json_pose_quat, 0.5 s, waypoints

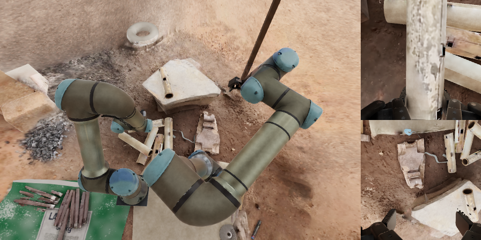R 382 -281 592, 31 18 -93, 16 96 24, 87. L 437 262 110, 3 -21 -98, -99 -13 0, 51. Camera -175 -24 1287, 50 1 -87, 3 -100 1
{"right": {"position": [0.382, -0.281, 0.592], "rotation": [0.148, 0.097, 0.978, 0.109], "gripper": 0.087}, "left": {"position": [0.437, 0.262, 0.110], "rotation": [0.072, 0.747, -0.656, 0.080], "gripper": 0.051}}

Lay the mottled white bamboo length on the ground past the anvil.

{"right": {"position": [0.406, -0.230, 0.556], "rotation": [-0.148, 0.303, 0.901, 0.273]}, "left": {"position": [0.460, 0.222, 0.248], "rotation": [0.036, 0.694, -0.691, 0.198], "gripper": 0.011}}
